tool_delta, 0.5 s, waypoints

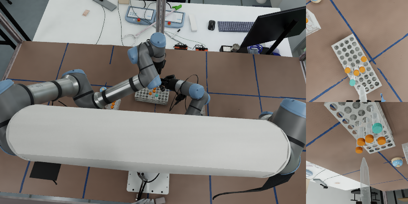R 45 1112 658, -64 55 54, -65 0 -76, 15. L 26 1063 671, 0 100 0, 63 0 77, 36. Camera 1394, 0 91 42, 100 0 0

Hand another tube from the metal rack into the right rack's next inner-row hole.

R689490405526503520485 L500499500500500500501
